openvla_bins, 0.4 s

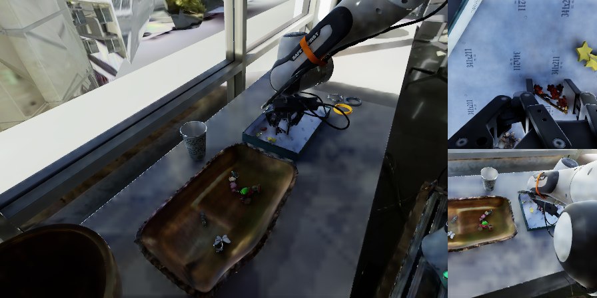R 220 -68 910, 5 76 65, -100 4 3, 38. Camera 574, -4 -75 -66

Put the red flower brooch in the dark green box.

128 128 128 128 128 128 0
